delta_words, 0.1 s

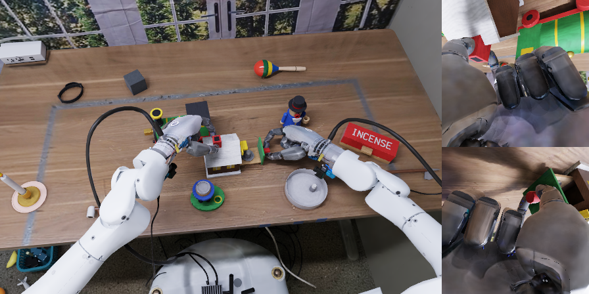R 134 846 479, -70 70 -9, 6 -7 -100, 14, tips -41 -157 224, -39 -179 224, -17 -148 123, 4 -150 118, 19 -160 112. L -15 756 457, 49 86 11, -25 2 97, 20, tips -66 145 222, -67 175 223, -34 144 125, -13 145 122, 3 153 113. Camera 879, 0 86 50, 100 0 0

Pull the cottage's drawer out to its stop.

R right 5 down 1 away 1 tipaway 0 close 14t500500500i500500500 L left 2 down 7 near 3 tipnear 1 close 20t500500500i500500500l500500500
